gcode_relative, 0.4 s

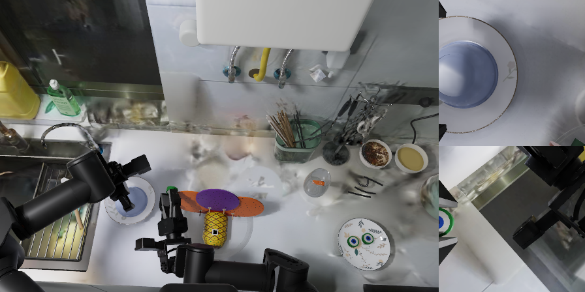R 426 125 152, 97 21 11, 6 -66 75, 35. L 448 276 81, 7 -12 -99, -87 -50 0, 107. Camera 52 -26 1252, 45 0 -89, 5 -100 2

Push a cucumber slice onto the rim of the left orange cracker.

T1 G91 G1 X-0.8 Y-2.5 Z-1.8 A0.0 B0.0 C0.0 S0.0
